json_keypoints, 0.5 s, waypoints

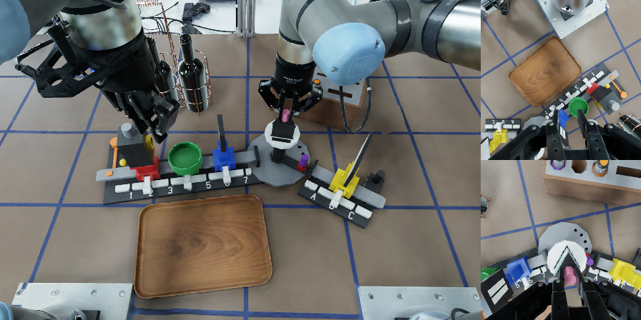R 455 -89 188, 2 0 -100, -18 -98 -1, 19. L 296 154 331, 0 -1 -100, 51 86 0, 33. Camera 4 6 702, 54 1 -84, 1 -100 -1
{"right": {"points": [452.8, -89.2, 307.6, 459.0, -69.7, 187.7, 451.8, -108.4, 187.5]}, "left": {"points": [296.1, 154.7, 451.3, 309.8, 176.7, 331.2, 283.1, 131.3, 331.4]}}

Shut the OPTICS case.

{"right": {"points": [486.7, -107.9, 373.8, 499.7, -68.2, 254.1, 482.9, -148.3, 253.6]}, "left": {"points": [296.1, 154.7, 451.4, 309.7, 176.4, 331.3, 283.3, 131.5, 331.5]}}
